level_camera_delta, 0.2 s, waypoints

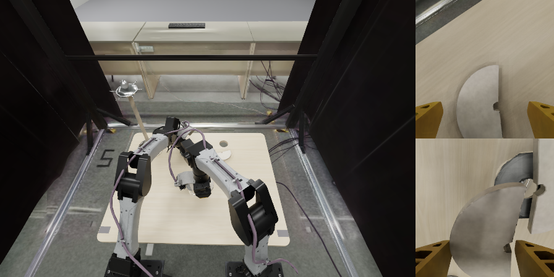R -27 702 328, 2 100 -2, -13 3 99, 55. L -124 774 615, 35 81 47, 80 1 -60, 75. Camera 830, -1 76 64, 100 1 0

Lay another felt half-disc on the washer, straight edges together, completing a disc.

R489500498501490501458 L494510507500498499501
